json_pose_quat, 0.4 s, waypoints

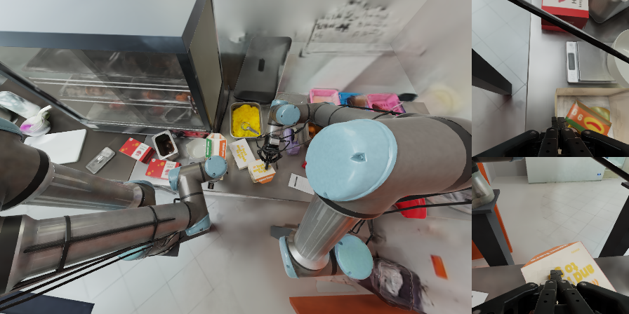R 341 -125 143, -74 11 -67, 14 99 0, 1. L 281 161 105, 12 24 -96, 99 -6 11, 3. Camera 80 -1 866, 39 5 -92, 5 -100 -3
{"right": {"position": [0.341, -0.125, 0.143], "rotation": [0.408, -0.066, -0.910, -0.031], "gripper": 0.001}, "left": {"position": [0.281, 0.161, 0.105], "rotation": [0.044, -0.716, -0.684, -0.129], "gripper": 0.003}}

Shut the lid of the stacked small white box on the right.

{"right": {"position": [0.328, -0.131, 0.116], "rotation": [0.408, -0.065, -0.910, -0.030], "gripper": 0.000}, "left": {"position": [0.281, 0.159, 0.138], "rotation": [0.042, -0.716, -0.685, -0.128], "gripper": 0.000}}
